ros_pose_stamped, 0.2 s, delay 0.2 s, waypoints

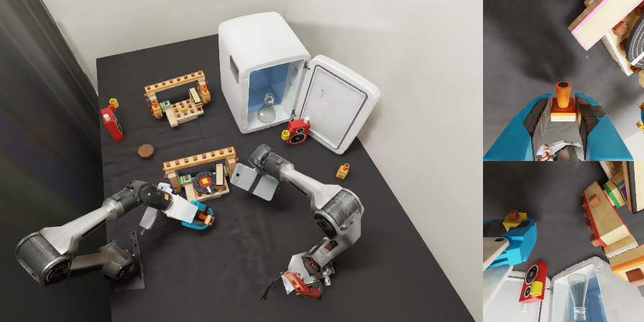R 314 -181 57, 28 -13 -95, 51 86 3, 30. L 146 54 74, 7 -47 -88, 86 -42 29, 28. Camera -191 -45 1030, 51 -3 -86, -3 -100 1
right_pose: {position: {x: 0.3137, y: -0.1810, z: 0.0568}, orientation: {x: 0.265, y: 0.952, z: -0.025, w: 0.153}}
right_gripper: {position: 0.0297}
left_pose: {position: {x: 0.1457, y: 0.0539, z: 0.0738}, orientation: {x: 0.837, y: 0.491, z: -0.091, w: 0.224}}
left_gripper: {position: 0.0284}

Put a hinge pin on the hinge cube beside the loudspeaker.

right_pose: {position: {x: 0.2984, y: -0.1881, z: 0.0205}, orientation: {x: 0.316, y: 0.933, z: -0.057, w: 0.164}}
right_gripper: {position: 0.0000}
left_pose: {position: {x: 0.1487, y: 0.0459, z: 0.0799}, orientation: {x: 0.840, y: 0.480, z: -0.087, w: 0.239}}
left_gripper: {position: 0.0000}
